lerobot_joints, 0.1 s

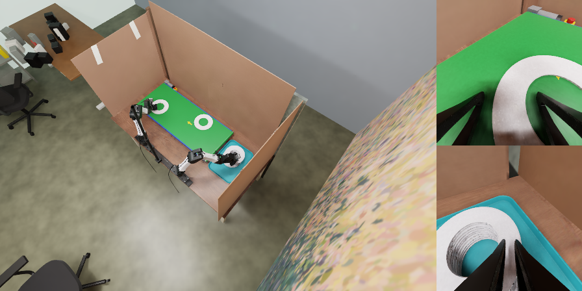R joints -38 121 76 6 -10 -6, 458 -579 92, 71 -38 -60, -47 -88 -1, 15. L joints 39 107 45 24 -1 0, 355 540 68, 62 50 -60, 63 -77 1, 81. Camera -278 -984 2001, 34 30 -89, 66 -75 0
{"right_j1.pos": -38.3, "right_j2.pos": 121.5, "right_j3.pos": 76.0, "right_j4.pos": 5.9, "right_j5.pos": -9.8, "right_j6.pos": -6.2, "right_grip.pos": 17, "left_j1.pos": 39.0, "left_j2.pos": 106.7, "left_j3.pos": 45.2, "left_j4.pos": 24.1, "left_j5.pos": -1.0, "left_j6.pos": -0.5, "left_grip.pos": 87}

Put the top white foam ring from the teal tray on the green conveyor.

{"right_j1.pos": -38.3, "right_j2.pos": 123.6, "right_j3.pos": 77.2, "right_j4.pos": 6.6, "right_j5.pos": -9.8, "right_j6.pos": -6.2, "right_grip.pos": 16, "left_j1.pos": 39.0, "left_j2.pos": 106.7, "left_j3.pos": 45.2, "left_j4.pos": 24.1, "left_j5.pos": -1.0, "left_j6.pos": -0.5, "left_grip.pos": 86}
